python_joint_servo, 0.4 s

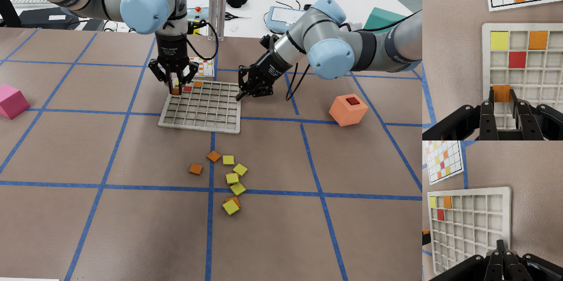R joints 91 -54 102 -143 -57 7, 624 -79 20, 5 54 -84, -6 -84 -54, 0. L joints -102 -124 -91 -54 91 -9, 620 109 40, 0 0 -100, -6 -100 0, 24. Camera 14 7 500, 67 -1 -75, 3 -100 3
right.servo_j([1.588, -0.945, 1.777, -2.492, -0.991, 0.119])
right.gripper.move(0.000)
left.servo_j([-1.778, -2.172, -1.580, -0.944, 1.580, -0.151])
left.gripper.move(0.024)

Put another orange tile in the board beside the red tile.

left.servo_j([-1.768, -2.219, -1.530, -0.946, 1.580, -0.127])
left.gripper.move(0.000)
